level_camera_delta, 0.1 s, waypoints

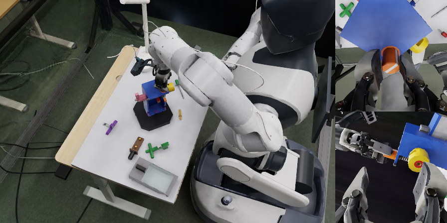R 69 974 808, -92 -19 -35, -25 96 14, 69. L -17 953 732, -1 100 2, 37 -1 93, 25. Camera 1244, 0 84 54, 100 0 0

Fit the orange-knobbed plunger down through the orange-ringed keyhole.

R500500500499501500501 L499502499500500500475
